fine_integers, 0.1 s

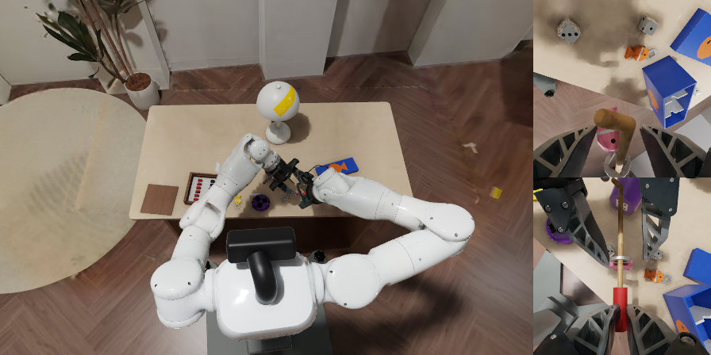R 367 -183 156, 33 15 -93, 62 -78 10, 12. L 413 -154 130, -29 -62 -73, 63 -69 34, 39. Camera -133 0 1251, 47 -3 -88, -6 -100 0
36654,-18253,15642,-28765,-10414,-5758,1216,41295,-15379,13041,23824,7539,-6713,3948

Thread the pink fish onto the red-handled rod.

36644,-18260,15631,-28777,-10422,-5745,0,41295,-15379,13040,23834,7532,-6699,4036
